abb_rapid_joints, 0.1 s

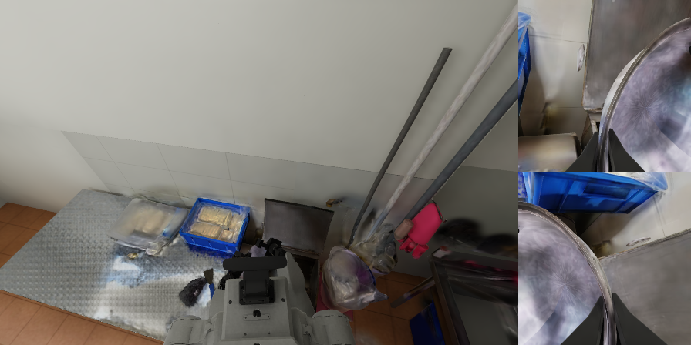R joints 9 -6 16 125 63 -35 63, 488 -55 236, 65 34 -68, 75 -45 49, 7. L joints -24 7 -11 -115 11 17 17, 461 53 169, 81 -53 -23, -49 -84 23, 8. Camera -94 -22 1424, 70 0 -71, -4 -100 -3
T_ROB_R: MoveAbsJ [8.5,-5.5,15.8,124.6,63.1,-35.0,62.6], vmax, fine, tool0;
T_ROB_R: g_MoveTo 7.0;
T_ROB_L: MoveAbsJ [-23.6,7.2,-10.9,-114.8,10.8,17.5,17.3], vmax, fine, tool0;
T_ROB_L: g_MoveTo 7.5;

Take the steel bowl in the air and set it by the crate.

T_ROB_R: MoveAbsJ [8.5,-5.5,15.8,124.6,63.2,-35.0,62.7], vmax, fine, tool0;
T_ROB_R: g_MoveTo 0.0;
T_ROB_L: MoveAbsJ [-23.6,7.1,-10.8,-115.0,11.2,17.8,17.2], vmax, fine, tool0;
T_ROB_L: g_MoveTo 0.0;
